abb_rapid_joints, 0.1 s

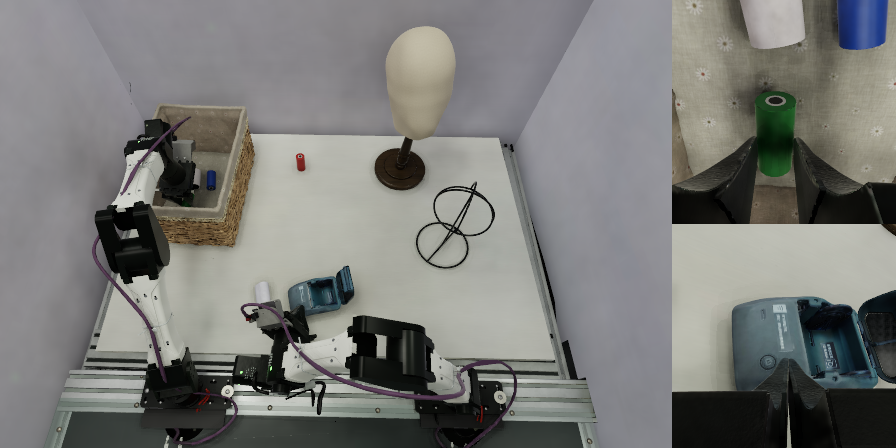R joints 86 124 76 -35 79 56, 183 61 57, 98 -3 -20, 6 -90 44, 0. L joints 11 133 119 -58 4 12, 486 396 61, 31 0 -95, -3 -100 0, 25. Camera -134 -28 991, 51 1 -86, 2 -100 0
T_ROB_R: MoveAbsJ [86.2,124.1,76.0,-35.0,79.1,56.0], vmax, fine, tool0;
T_ROB_R: g_MoveTo 0.0;
T_ROB_L: MoveAbsJ [10.6,133.4,119.4,-58.4,4.2,11.7], vmax, fine, tool0;
T_ROB_L: g_MoveTo 25.2;

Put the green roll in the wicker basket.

T_ROB_R: MoveAbsJ [85.6,125.7,75.2,-34.6,73.0,56.1], vmax, fine, tool0;
T_ROB_L: MoveAbsJ [10.6,133.7,119.4,-58.7,3.9,11.7], vmax, fine, tool0;
T_ROB_L: g_MoveTo 13.2;
